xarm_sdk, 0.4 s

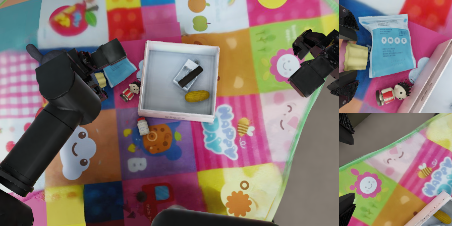R 427 -318 193, 2 -1 -100, 83 56 1, 82. L 516 207 28, 19 -11 -98, -92 -38 -13, 52. Camera 160 43 1133, 22 -2 -98, -10 -99 0
right.set_servo_cartesian([426.8, -318.2, 193.3, 179.3, 1.0, 124.3])
right.set_gripper_position(850)
left.set_servo_cartesian([516.0, 206.5, 28.2, -172.2, -9.9, -69.0])
left.set_gripper_position(535)

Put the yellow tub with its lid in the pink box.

right.set_servo_cartesian([426.8, -318.3, 193.3, 179.2, 1.1, 124.2])
left.set_servo_cartesian([518.5, 207.2, 71.8, -171.9, -10.0, -69.1])
left.set_gripper_position(113)
